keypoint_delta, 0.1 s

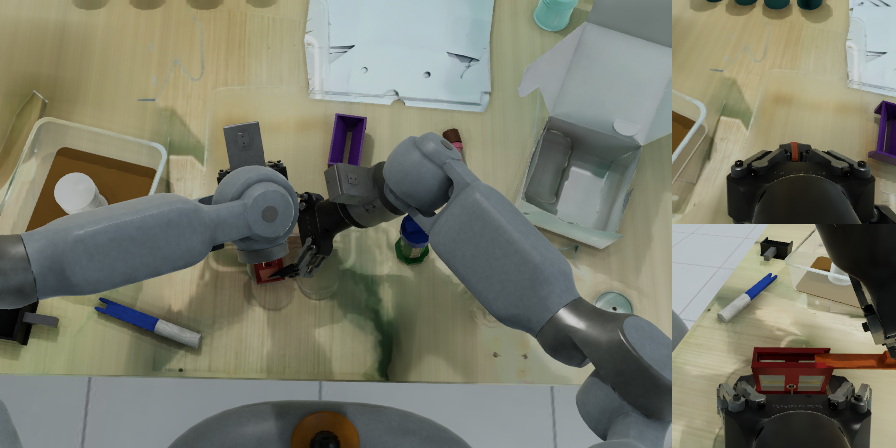R -100 1226 377, -71 69 -13, -18 0 98, 84. L -120 1177 483, -10 85 51, 98 1 17, 8. Camera 1251, 0 95 32, 100 0 0

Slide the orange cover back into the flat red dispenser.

R501503499494500540509500460 L501500493491500500508500502
